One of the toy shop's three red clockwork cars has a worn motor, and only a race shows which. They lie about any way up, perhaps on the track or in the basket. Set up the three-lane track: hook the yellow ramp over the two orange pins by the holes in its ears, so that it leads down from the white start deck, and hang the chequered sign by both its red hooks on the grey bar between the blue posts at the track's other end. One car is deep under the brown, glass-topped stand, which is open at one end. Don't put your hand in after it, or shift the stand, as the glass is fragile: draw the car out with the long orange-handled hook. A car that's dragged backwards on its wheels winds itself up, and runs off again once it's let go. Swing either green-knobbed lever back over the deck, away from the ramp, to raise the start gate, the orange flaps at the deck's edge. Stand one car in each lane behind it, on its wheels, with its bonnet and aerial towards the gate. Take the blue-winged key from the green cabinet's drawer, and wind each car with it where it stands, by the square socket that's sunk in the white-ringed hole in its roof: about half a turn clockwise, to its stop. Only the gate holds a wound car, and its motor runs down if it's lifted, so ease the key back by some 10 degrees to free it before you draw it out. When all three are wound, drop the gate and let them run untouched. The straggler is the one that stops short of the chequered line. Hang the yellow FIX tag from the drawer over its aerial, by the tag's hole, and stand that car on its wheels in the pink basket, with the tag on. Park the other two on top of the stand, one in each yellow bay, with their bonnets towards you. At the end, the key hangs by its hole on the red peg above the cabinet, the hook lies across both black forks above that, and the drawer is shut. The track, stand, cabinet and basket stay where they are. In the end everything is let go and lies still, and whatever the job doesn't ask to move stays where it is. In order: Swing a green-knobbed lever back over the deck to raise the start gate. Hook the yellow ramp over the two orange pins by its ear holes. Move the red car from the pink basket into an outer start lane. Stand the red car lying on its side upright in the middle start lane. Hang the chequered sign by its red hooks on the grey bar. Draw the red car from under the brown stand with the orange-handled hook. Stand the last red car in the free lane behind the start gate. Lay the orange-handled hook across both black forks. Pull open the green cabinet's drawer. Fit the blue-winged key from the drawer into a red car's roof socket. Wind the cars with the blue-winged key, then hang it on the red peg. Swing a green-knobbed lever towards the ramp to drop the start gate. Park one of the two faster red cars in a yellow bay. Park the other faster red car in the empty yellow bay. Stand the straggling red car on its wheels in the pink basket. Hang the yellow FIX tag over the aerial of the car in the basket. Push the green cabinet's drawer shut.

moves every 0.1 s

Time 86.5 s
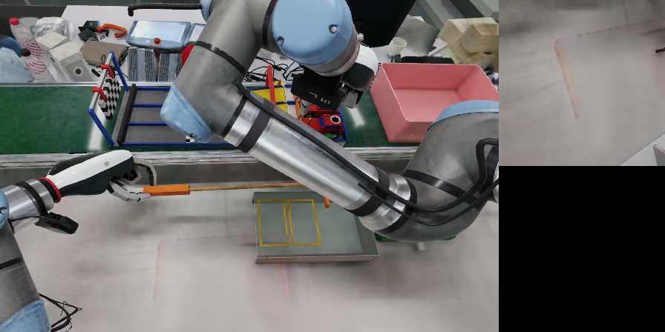C559 R538618362461592510569522569065 L448654324575564483511513599020

R446509456499463503500 L573500513500499496490
R447518457501464501490 L573500512500499495490
R448524459503465500491 L573499512500499495490
R467519474502478500500 L547499507
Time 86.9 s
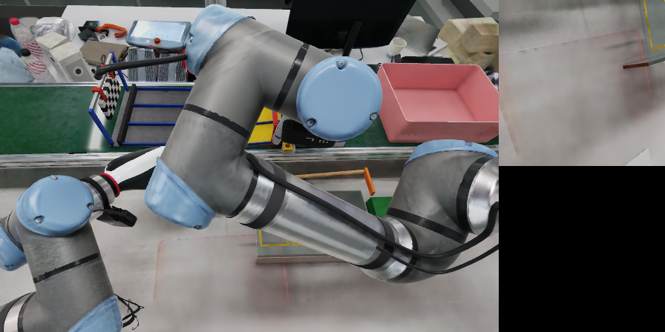C559 R519623347459591493532521592058 L474654328578560484510513599020

R486509489501491500500 L521499503
hold
hold
hold
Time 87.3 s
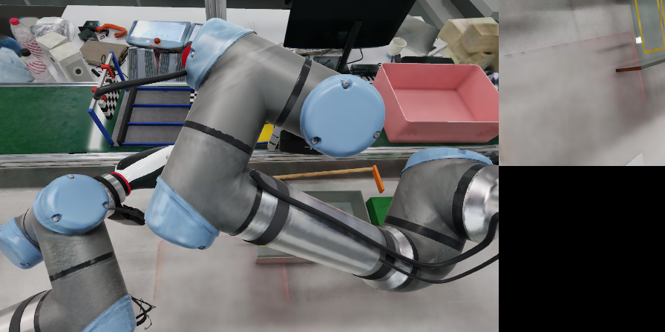C559 R518624346459591492528521594058 L476654329579560484510513599020

hold
hold
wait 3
R482515486502487499491
R464530471504475498491
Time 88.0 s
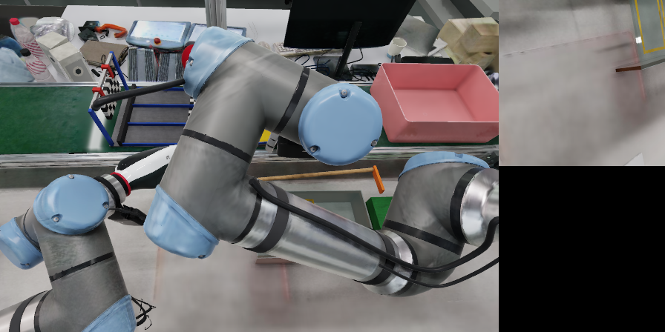C559 R514628343461591490520519596048 L477654329579560484510513599020

R453541463506469498492
R456541468506472498494
R467542478503483499500
R478543487501492499500
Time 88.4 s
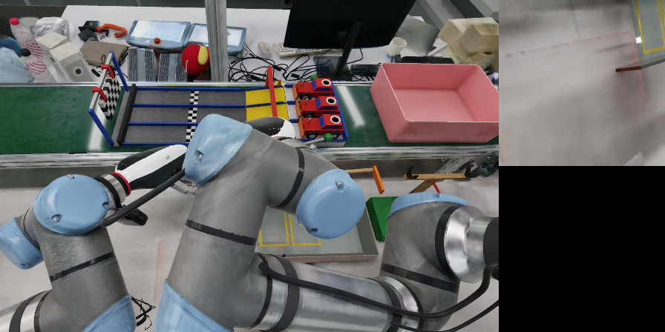C559 R499643332466593484491514599038 L477654329579560484510513599020

R488536494
R491529495
R495515497
R498507499
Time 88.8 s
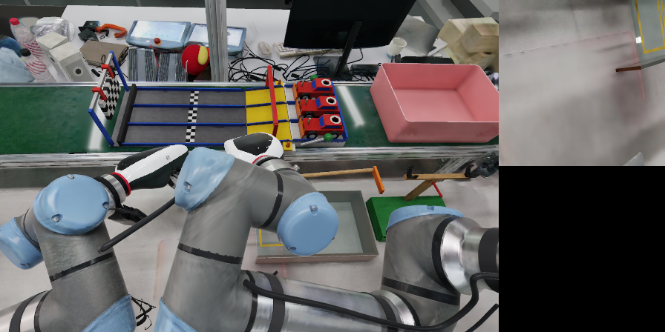C559 R496652330467593484490514599038 L477654329579560484510513599020

hold
hold
R501500500500500500466
R501500500500500500466
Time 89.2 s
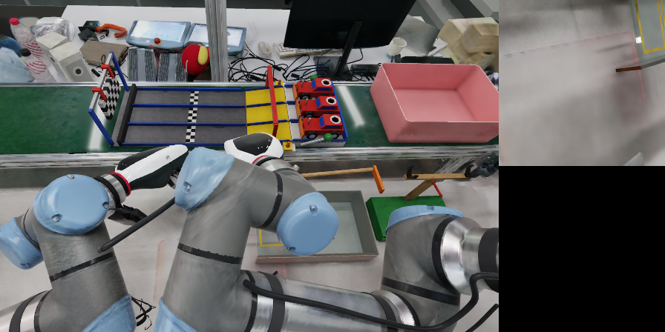C559 R496652330467593484490514599020 L477654329579560484510513599020

R501500501500500500488
R501500501500500500488
R500500500500500500488
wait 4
L500500500500500500525
L500500500500500500525
L500500500500500500519
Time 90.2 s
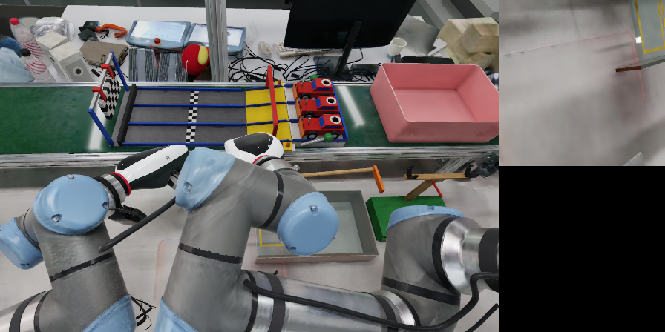C559 R496652330467593484490514599020 L477654329579560484510513599028

L500500500500500500506
L500500500500500500505
L500500500500500500505
L499500500500500500505
L492494502500500500505
L484488503
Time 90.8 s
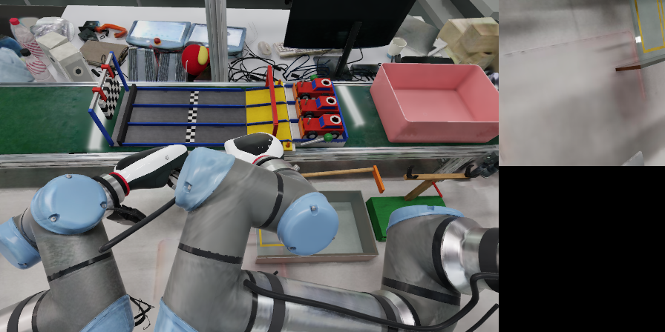C559 R496652330467593484490514599020 L475653329579559484511513599029

L470478507
L461472509
L471479507
L487491504
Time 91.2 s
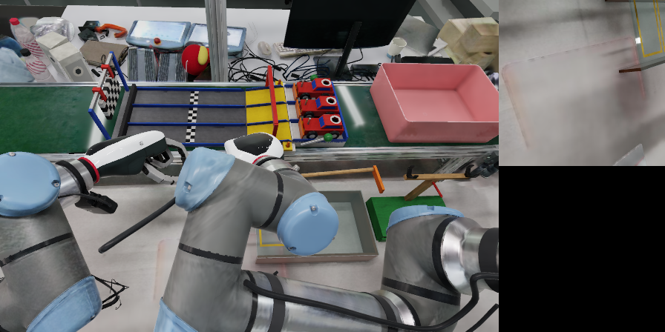C559 R496652330467593484490514599020 L465645331579559484510513599029

hold
hold
R528497503500501501490 L501485522501498494507
R556494505500501502490 L502470543502496487507
R577491508500501503490 L503458559503494482509
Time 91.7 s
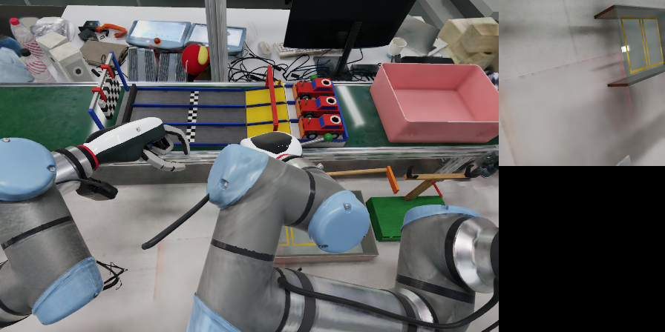C559 R504651331465592484490514599020 L465640338583554486509511599031

R576492508 L503458558503494482508
R576492508500500503490 L503457558503494483509
R577492508 L503457558503494483508
R577491508501500503490 L503457558503494482509
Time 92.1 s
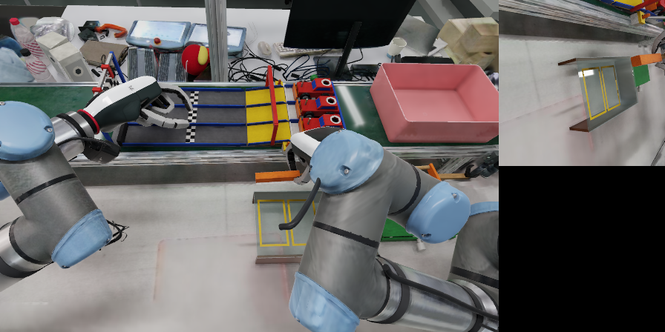C559 R532648333462591484490514599020 L466625359594534495503506600036

R576492508501500503490 L503458558503494482508
R576492507501501503490 L503458558503494482509
R576492508500501503490 L503457558503494482508
R576491507 L503457558503494482509
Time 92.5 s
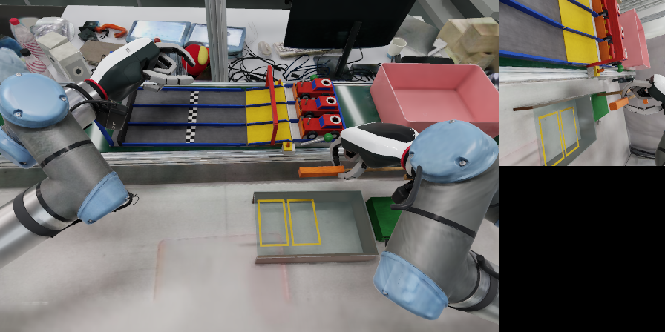C559 R563645336458590484490513599020 L468609383600509504496502600043

R577491508500500503490 L503457558503494482508
R576491507 L503457558503494482509
R576491507500500503490 L503456558503494482508
R575491507500500503490 L502471537502496489506
